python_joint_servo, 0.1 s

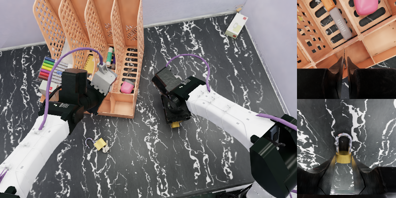R joints 28 112 79 -51 2 29, 308 -129 29, 12 0 -99, -1 -100 -1, 30. L joints -21 109 75 -19 10 26, 428 126 65, 49 -37 -79, -73 -67 -14, 5. Camera 146 -3 753, 34 -6 -94, -20 -98 -1
right.servo_j([0.492, 1.962, 1.384, -0.884, 0.042, 0.498])
right.gripper.move(0.030)
left.servo_j([-0.361, 1.894, 1.303, -0.330, 0.176, 0.456])
left.gripper.move(0.005)

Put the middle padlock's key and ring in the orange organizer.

right.servo_j([0.495, 1.973, 1.381, -0.865, 0.052, 0.496])
right.gripper.move(0.000)
left.servo_j([-0.367, 1.905, 1.296, -0.326, 0.182, 0.449])
left.gripper.move(0.000)
